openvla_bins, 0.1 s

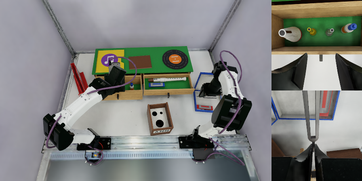R 407 33 932, 7 51 86, -6 86 -51, 4. L -113 -25 885, -1 -26 97, 100 -1 1, 55. Camera 956, -2 -50 -87

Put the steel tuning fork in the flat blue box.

131 134 135 126 129 129 0 128 128 128 128 128 128 152
